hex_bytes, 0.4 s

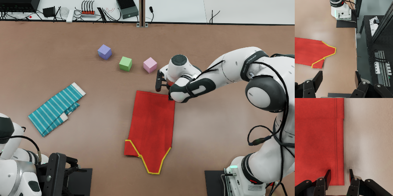R 156 1127 564, 0 100 0, 13 0 99, 42. L -192 723 50, 57 82 1, 1 0 -100, 69. Camera 1145, 1 90 44, 100 -2 0

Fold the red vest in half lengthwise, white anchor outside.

80280088C80080080086E800800800800800800375
